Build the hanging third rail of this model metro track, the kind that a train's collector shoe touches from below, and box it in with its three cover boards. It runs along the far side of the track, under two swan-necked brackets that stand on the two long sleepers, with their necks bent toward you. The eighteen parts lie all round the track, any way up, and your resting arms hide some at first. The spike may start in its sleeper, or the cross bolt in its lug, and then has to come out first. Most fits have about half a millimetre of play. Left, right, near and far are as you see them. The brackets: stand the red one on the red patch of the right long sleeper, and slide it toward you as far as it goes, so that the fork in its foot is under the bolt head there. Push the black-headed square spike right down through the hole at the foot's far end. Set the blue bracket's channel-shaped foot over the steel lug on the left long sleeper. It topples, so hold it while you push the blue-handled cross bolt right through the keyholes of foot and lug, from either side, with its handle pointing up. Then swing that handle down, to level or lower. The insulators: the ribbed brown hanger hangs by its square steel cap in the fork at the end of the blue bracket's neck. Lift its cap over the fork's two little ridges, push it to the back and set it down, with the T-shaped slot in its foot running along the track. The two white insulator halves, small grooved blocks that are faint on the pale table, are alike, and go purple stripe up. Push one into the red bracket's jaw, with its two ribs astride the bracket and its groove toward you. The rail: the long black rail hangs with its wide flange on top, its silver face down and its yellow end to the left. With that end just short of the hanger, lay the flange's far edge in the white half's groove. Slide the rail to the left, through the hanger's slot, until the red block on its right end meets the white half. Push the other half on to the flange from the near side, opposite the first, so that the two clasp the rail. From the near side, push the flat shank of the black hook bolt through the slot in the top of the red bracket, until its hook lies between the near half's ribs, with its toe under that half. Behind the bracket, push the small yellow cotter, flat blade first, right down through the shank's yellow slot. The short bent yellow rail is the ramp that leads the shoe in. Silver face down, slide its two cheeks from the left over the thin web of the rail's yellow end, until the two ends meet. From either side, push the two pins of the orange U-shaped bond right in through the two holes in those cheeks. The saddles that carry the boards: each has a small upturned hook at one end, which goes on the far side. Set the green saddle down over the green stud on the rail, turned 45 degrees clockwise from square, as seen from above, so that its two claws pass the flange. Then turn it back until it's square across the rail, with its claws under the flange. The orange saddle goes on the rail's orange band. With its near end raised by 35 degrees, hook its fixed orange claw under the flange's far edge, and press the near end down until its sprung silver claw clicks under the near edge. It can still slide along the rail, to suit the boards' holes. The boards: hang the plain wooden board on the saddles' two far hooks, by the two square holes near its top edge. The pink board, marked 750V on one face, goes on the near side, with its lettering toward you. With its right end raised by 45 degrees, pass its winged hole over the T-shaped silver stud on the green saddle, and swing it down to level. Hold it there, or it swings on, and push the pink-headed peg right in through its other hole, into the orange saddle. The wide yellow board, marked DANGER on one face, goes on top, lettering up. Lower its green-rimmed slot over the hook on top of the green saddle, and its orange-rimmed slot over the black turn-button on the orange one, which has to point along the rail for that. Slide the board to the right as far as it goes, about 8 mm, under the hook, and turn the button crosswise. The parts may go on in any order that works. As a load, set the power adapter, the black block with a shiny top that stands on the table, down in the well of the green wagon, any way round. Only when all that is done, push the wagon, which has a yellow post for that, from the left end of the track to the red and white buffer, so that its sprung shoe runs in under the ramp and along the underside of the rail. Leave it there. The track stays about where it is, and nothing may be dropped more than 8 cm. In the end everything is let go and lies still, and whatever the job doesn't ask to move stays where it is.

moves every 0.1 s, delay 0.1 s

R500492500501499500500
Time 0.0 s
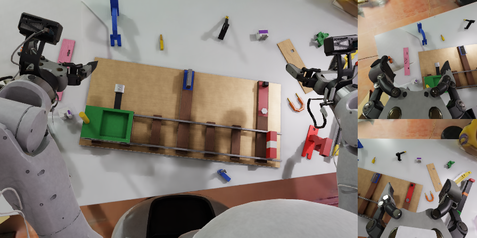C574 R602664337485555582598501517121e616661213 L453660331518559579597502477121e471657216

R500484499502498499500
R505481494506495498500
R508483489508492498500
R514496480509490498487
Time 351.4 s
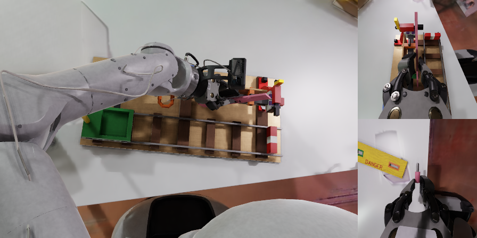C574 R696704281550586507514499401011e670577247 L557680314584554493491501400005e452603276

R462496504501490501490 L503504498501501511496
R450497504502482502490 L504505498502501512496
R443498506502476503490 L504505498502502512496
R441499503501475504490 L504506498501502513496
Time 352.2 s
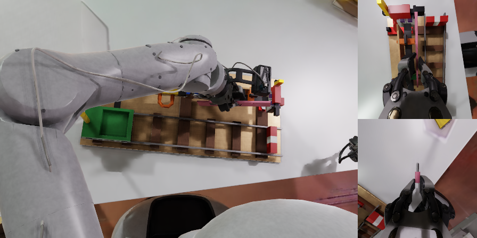C574 R655702287529589535565508425011e665572253 L560685313559581495489502401005e462595283

R439492503500476512490 L503507500500500513496
R442490504501478514490 L501507500500499513496
R443489504503480516490 L501506500501499513496
R443489503504483518490 L501506500501499511496
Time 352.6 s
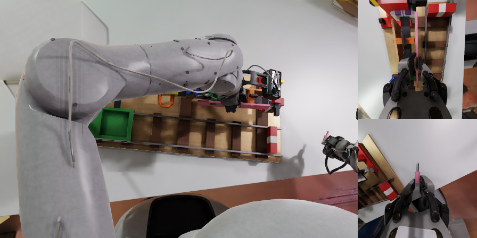C574 R626698290493590542584528454011e662568256 L561688313540592496490500401005e472592285

R443490503505485520490 L501506500501500509496
R442490504507488521490 L500505500500499509496
R443491503508490522490 L499505501500499510496
R442492504509492523490 L499503500500500506496
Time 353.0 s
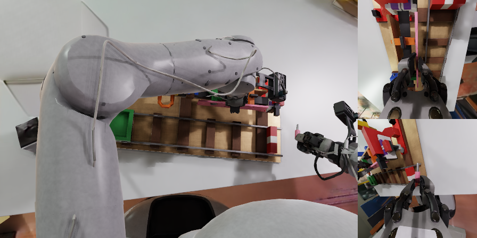C574 R604693292462580547580553473011e663572257 L562690313529596497491500400005e479592286

R443494505510494523490
R447496506511496521490
R452499506511497519490
R464501506508498513490
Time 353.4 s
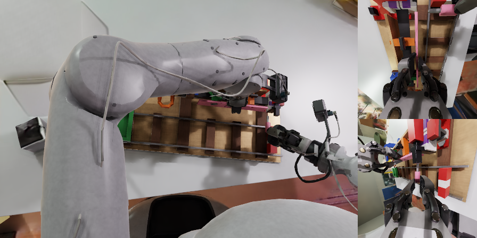C574 R581689296436554554560579492011e664586259 L562690313526596497491500400005e481591286

R475504505504498508490
R484502506502498505490
R491502507
R496500505
